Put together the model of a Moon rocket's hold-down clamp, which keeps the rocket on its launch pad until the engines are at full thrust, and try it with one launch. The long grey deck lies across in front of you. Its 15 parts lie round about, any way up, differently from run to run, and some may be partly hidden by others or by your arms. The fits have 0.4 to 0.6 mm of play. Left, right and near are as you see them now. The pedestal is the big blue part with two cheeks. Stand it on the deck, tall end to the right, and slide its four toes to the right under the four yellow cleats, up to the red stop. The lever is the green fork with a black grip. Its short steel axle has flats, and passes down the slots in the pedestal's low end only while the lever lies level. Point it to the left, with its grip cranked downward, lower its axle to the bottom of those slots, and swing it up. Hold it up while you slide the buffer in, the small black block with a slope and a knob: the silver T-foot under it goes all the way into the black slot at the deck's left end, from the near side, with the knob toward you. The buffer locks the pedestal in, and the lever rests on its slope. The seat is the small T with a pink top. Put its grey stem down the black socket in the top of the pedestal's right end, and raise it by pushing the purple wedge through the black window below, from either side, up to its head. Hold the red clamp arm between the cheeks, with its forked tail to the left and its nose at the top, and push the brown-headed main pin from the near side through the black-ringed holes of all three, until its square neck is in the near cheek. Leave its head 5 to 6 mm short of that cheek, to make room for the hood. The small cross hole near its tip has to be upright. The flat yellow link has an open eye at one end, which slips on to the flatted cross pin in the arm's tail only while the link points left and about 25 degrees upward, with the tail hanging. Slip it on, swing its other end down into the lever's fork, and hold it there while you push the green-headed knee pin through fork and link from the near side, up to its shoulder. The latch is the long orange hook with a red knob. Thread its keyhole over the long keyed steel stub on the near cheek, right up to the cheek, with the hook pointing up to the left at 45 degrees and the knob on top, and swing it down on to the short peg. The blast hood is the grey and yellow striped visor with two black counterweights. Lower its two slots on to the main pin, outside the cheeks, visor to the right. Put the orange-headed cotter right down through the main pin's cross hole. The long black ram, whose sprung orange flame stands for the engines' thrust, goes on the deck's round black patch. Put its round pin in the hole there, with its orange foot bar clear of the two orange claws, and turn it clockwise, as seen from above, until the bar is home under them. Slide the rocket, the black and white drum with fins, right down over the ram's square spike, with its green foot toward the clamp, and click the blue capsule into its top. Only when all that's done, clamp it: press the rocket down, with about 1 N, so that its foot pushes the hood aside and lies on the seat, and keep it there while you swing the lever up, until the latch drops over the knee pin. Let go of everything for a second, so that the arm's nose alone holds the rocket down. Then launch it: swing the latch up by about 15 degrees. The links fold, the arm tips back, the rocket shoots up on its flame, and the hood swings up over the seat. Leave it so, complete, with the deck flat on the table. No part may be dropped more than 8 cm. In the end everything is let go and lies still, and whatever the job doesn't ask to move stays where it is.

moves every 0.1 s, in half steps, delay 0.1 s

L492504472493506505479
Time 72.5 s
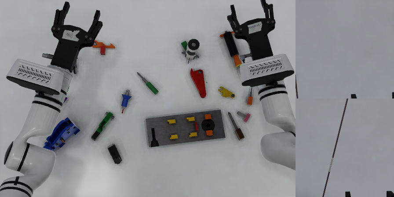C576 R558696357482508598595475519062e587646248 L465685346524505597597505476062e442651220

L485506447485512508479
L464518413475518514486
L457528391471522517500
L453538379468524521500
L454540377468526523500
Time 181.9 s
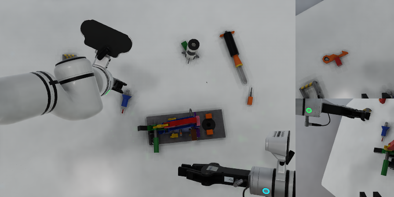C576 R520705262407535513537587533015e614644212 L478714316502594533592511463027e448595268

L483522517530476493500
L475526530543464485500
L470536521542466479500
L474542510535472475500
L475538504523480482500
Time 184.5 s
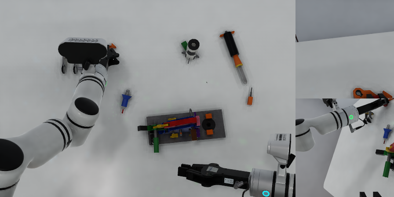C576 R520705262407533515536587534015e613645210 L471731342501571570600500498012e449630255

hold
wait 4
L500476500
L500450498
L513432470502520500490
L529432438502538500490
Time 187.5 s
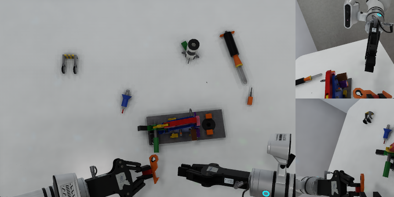C576 R520705262407533515536587534015e613646211 L504710261589532531523527406012e430647199

hold
R486504510
R470506519
R450508532500498500500
R439510536
R443510527
R451514516
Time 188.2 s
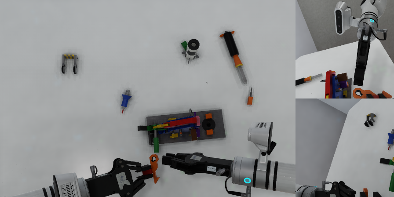C576 R510707269407532515536587533015e608649217 L504710262589532531523527406012e430647199

R462514508
R471510505
R484508501
R492504499
R498502500500498500485
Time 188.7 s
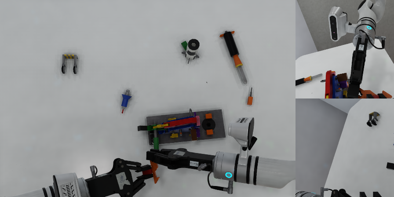C576 R503709270407532515535587533015e602651220 L504710262589532531523527406012e430647199

R498502500500498500485
R500500500500500500494
R500500500500500500495
R500500500500500500495
R500500500500500500495
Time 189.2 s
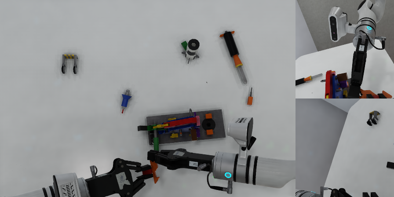C576 R502709270406532514535587534006e602651220 L504710262589532531523527406012e430647199

hold
L500500500500502500514
L500500500500502500509
L500500500500500500507
hold
L475492492
L454484484
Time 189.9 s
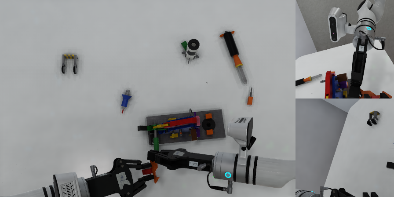C576 R502709270406532514535587534006e602651220 L504710261590532531523527406020e429646199

L460480485478488496500
Re509496508 L482478489455476490500
R518512499485508491495e528486503 L513478494438468484500
R540528492473514481495 L533482499428462482500
R568542493464526476495 L544480501426462482500
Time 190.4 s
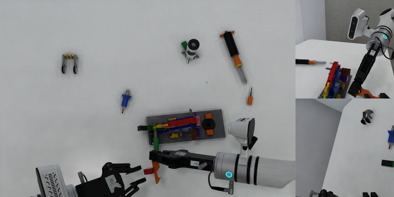C576 R505711270408537515540588525006e606649221 L500705260586536535542488410020e424641192

R585554492456534472495 L542480501426462482500
R605556493452546474495 L542480501426462482500
R610548496453556476495 L542480501426462482500
R616530499456568486495e568430519 L544478503426464482500
R613512501460576495495e555422548 L542480505426464484500e449454621
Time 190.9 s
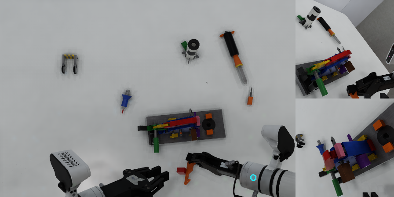C576 R529723271428563528554577465006e622637221 L512701260581546537558427464020e417634195

R597490500462580512495 L541478507428464484500
R579460503467584525495e530470416 L542480505428466484500
R553454497472576536495e503494359 L546478506428466482500
R523448496481558541495 L546478506428464482500
R511466494484542534495 L542480505434468483500
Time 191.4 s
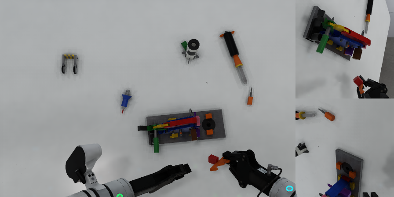C576 R547717271442563551502564423006e628629207 L522696261578556529542420542020e412624225

R512478502487532526495e432516395 L540482503442472484500
R504488503496516513495 L530486503457480489500
R502498500499506506495 L522488502471486493500
L512494502486494498500
Re509496508 L506498501e500506498
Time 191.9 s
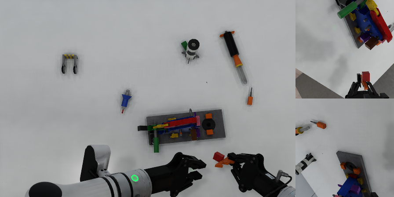C576 R548713271442558558479558421006e616633184 L529693262579558521522442579020e416621238

Re513494508 Le497508491
R499502496
hold
hold
hold
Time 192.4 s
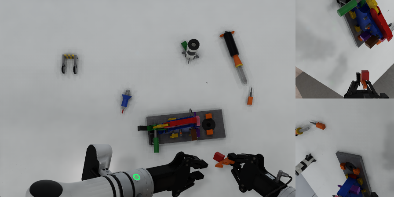C576 R548713271442558558479557421006e617633185 L530693262579558521522443579020e417622238

hold
hold
hold
hold
L509514510
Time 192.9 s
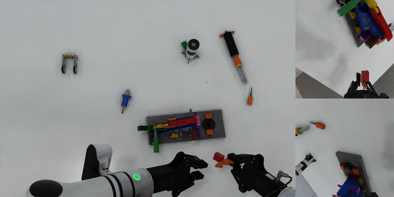C576 R548713270442558558478557421006e617633185 L530693262579558521522443579020e417622238

L515528519
L526546527
L532554530498500500500
L535548524
L536538516
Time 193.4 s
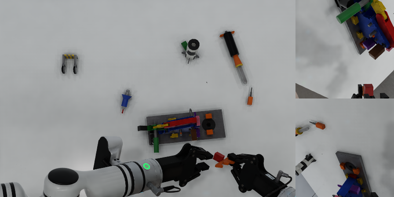C576 R548713270442558558478557421006e617633185 L535702268579558521521443579020e423628241

L531526507
L526518504
L516510503
L508506499
L502502498500500500480
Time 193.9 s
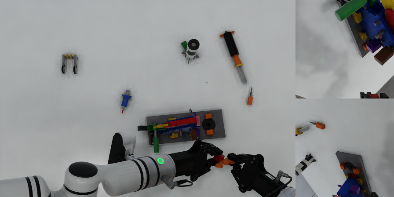C576 R548713270442558558478557421006e617633185 L541707270579558521521443580020e430632243

L500500498500500500480
L500500500500500500485
L500500500500500500485
L500500500500500500485
hold
R500500500500500500514
R500500500500500500509
R500500500500500500507
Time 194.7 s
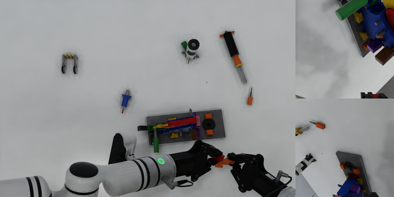C576 R548713270442558558478557421011e617632184 L541708270579558521521443580015e430632243

hold
R514486488
R527474474
R520466463500492500500
R507464461500482502500
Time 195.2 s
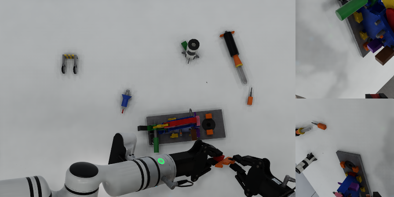C576 R551710267441558557480557421015e618630183 L541708270579558521521443580015e429632243

R473472469501464504500 L476500500513516504490
R445486477501450504500 L449498500527530509490
R430488480503444505500 L420504507542548515490
R429492478503444505500e519530594 L412502508552560519490
R431492478501444506500e506536598 L413502514557566522490
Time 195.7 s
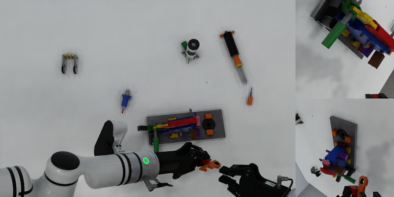C576 R540705260423555532508558419015e625629194 L531707269580559512543430556015e425624246

R430490482503446507500 L423500511559568522490
R440492486503452505500 L437500512560570520490
R448494483501458504500 L447500513560570520490
R464496488501470504500 L463498516560570520490
R473498491500480502500 L477496516560570520490
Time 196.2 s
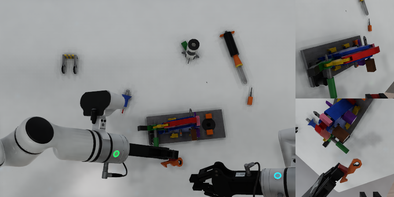C576 R525702255414551498537561430015e625635217 L515707271571570499569430479015e424610252

R487500494500490500500 L493496515561572520490e539446543
R494498497 L504496515561572520490e551442547
L520494515560572520490
L532494517560572520490
L544494514552564517490
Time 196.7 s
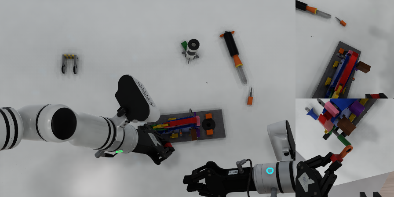C576 R523702255414550493541561432015e623636222 L514708275556583501541473413015e435598262

L551496513546556514490
L534508516527534509490
L517520517512516504490
L501518516
L499506504
